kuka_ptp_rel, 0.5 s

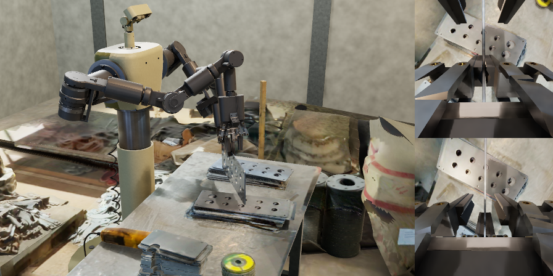R joints -18 115 65 -49 7 120 93, 466 -60 246, 12 -12 -98, -84 -54 -4, 35. L joints -131 -105 153 -101 -24 101 -21, 439 -17 205, 29 -40 -87, -85 -53 -4, 4. Camera 948 -1674 900, -32 88 -34, 94 34 0

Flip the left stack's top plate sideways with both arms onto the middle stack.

R: PTP_REL {A1 -1.67, A2 -2.82, A3 -5.67, A4 -2.50, A5 6.04, A6 -0.55, A7 2.94}
R: GRIP(34.1)
L: PTP_REL {A1 0.07, A2 0.03, A3 -0.06, A4 -0.08, A5 0.02, A6 0.00, A7 -0.11}
L: GRIP(0.0)
